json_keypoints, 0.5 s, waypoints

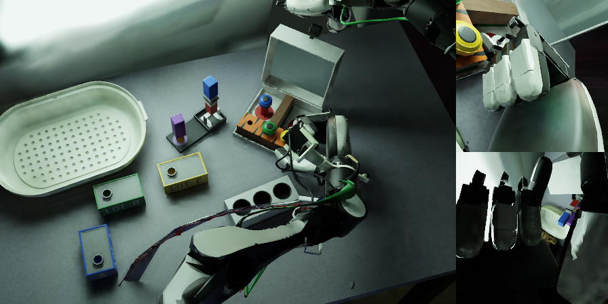R 634 -264 192, -5 7 -100, -76 -65 -1, 35, tips 41 103 69, 45 43 74, 24 75 5, 38 73 -10, 51 70 -25. L 487 -150 28, 47 40 -79, 65 -76 -1, 37, tips 34 -100 76, 37 -37 79, 22 -73 12, 37 -72 -1, 51 -71 -14. Camera -18 164 1008, 46 -17 -87, -35 -94 0
{"right": {"points": [639.8, -272.7, 311.1, 654.9, -245.9, 191.9, 612.8, -281.6, 191.3], "thumb": [41.2, 103.3, 69.1], "index": [45.0, 42.9, 74.2], "middle": [24.1, 75.0, 4.9], "ring": [38.0, 72.6, -9.9], "little": [50.8, 69.5, -25.4]}, "left": {"points": [430.9, -198.6, 122.0, 505.3, -172.0, 27.4, 468.7, -128.6, 27.8], "thumb": [34.2, -100.0, 75.9], "index": [36.6, -37.3, 78.5], "middle": [22.0, -72.8, 12.2], "ring": [37.0, -72.0, -0.6], "little": [51.4, -70.6, -13.8]}}

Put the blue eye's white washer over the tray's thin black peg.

{"right": {"points": [639.8, -272.8, 311.2, 657.2, -244.1, 192.0, 610.6, -283.5, 191.3], "thumb": [41.2, 103.2, 69.1], "index": [45.1, 43.7, 74.0], "ring": [38.1, 72.7, -9.8]}, "left": {"points": [430.2, -199.1, 121.5, 509.0, -177.8, 26.7, 463.5, -124.0, 27.2], "thumb": [33.8, -102.9, 76.6], "index": [36.3, -35.0, 79.1]}}
